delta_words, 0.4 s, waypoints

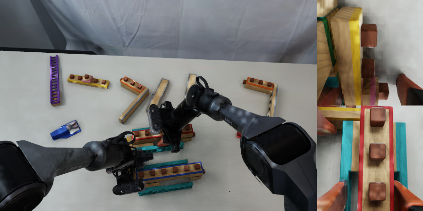R 3 711 357, -47 88 -5, -14 -2 99, 44. L -100 743 278, -4 97 25, -99 0 -16, 56. Camera 758, 0 83 55, 100 0 0

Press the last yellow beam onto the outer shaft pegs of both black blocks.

R right 17 up 42 away 5 tipaway 1 open 2 L right 2 up 4 away 2 tipaway 1 open 1
